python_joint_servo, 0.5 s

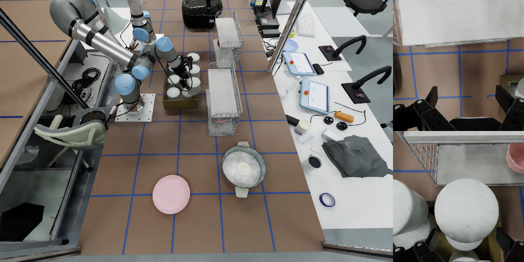R joints 76 -116 146 -140 -83 -15, 373 -299 164, 35 2 -94, 3 -100 -1, 88. L joints -91 -91 -89 -86 90 0, 518 233 353, 4 0 -100, -3 -100 0, 87. Camera 427 -1134 1008, 0 49 -87, 100 -1 -1
right.servo_j([1.319, -2.029, 2.545, -2.450, -1.448, -0.263])
right.gripper.move(0.088)
left.servo_j([-1.588, -1.592, -1.550, -1.505, 1.574, 0.000])
left.gripper.move(0.087)

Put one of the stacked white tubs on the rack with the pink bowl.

right.servo_j([1.327, -1.977, 2.562, -2.517, -1.452, -0.256])
